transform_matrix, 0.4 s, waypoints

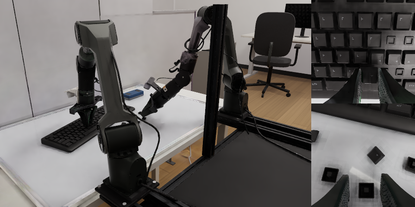R 276 -68 45, 61 37 -70, 52 -86 -1, 30. L 366 157 54, 5 4 -100, 28 -96 -2, 15. Camera -427 667 480, 61 -70 -36, -75 -66 0
right matrix: 0.599 0.516 0.613 0.276 0.355 -0.857 0.374 -0.068 0.718 -0.006 -0.696 0.045; gripper: 0.030
left matrix: 0.960 0.276 0.050 0.366 0.274 -0.961 0.040 0.157 0.059 -0.025 -0.998 0.054; gripper: 0.015

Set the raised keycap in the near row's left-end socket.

right matrix: 0.610 0.512 0.605 0.277 0.361 -0.859 0.364 -0.067 0.706 -0.004 -0.709 0.026; gripper: 0.031
left matrix: 0.962 0.269 0.052 0.364 0.267 -0.962 0.049 0.157 0.063 -0.034 -0.997 0.050; gripper: 0.000
